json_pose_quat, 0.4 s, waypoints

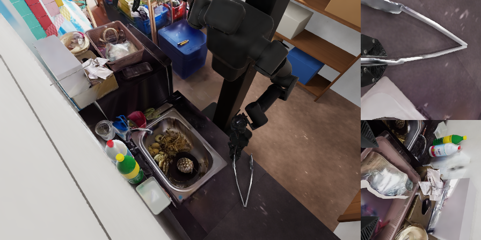R 273 -548 526, 70 40 -59, 51 -86 1, 103. L 241 381 37, 41 41 -81, 70 -71 -1, 12. Camera 744 468 1188, -33 -38 -87, -75 66 0
{"right": {"position": [0.273, -0.548, 0.526], "rotation": [0.116, -0.861, -0.235, -0.436], "gripper": 0.103}, "left": {"position": [0.241, 0.381, 0.037], "rotation": [0.119, -0.882, -0.361, -0.280], "gripper": 0.012}}

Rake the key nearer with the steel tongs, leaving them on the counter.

{"left": {"position": [0.253, 0.420, 0.091], "rotation": [0.112, -0.889, -0.345, -0.278], "gripper": 0.000}}
